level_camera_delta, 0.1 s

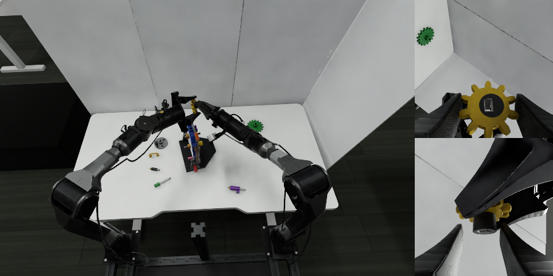R -35 609 550, -79 -18 58, -27 -75 -60, 37. L -63 613 552, 68 29 67, -19 -82 54, 55. Camera 970, -2 83 56, 100 2 0

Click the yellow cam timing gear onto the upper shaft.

R494497504500501500501 L500500500500500500459
